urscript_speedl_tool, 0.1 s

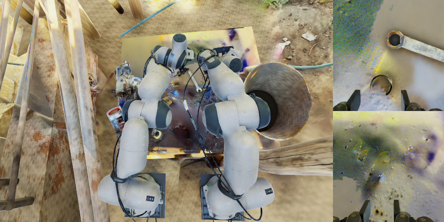R 274 1023 708, -6 79 61, 99 0 11, 35. L 29 1092 694, 1 100 6, 67 4 -75, 57. Camera 1150, -5 94 34, 100 6 0

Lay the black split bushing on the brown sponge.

speedl(in_tool([0.000, 0.000, 0.000, 0.00, 0.00, 0.00]), a=5) # right
rq_move(155) # right
speedl(in_tool([0.000, 0.000, 0.000, 0.00, 0.00, 0.00]), a=5) # left
rq_move(93) # left
